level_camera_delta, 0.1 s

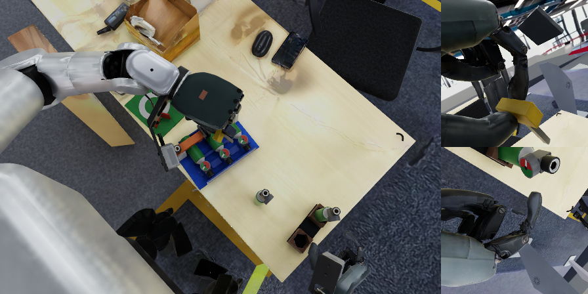R 259 737 2, -17 42 89, 89 -31 32, 52, tips 23 91 131, 2 163 142, -23 94 76, -48 99 82, -69 120 74. L 1 571 210, 43 90 -5, -80 40 44, 9, tips 20 -67 81, 8 -126 133, -18 -102 65, -33 -120 76, -54 -128 64. Camera 901, 0 95 30, 100 0 0

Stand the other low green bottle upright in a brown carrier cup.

R456515521501486507506t500500500i500500500 L500500500500500500491t500500500
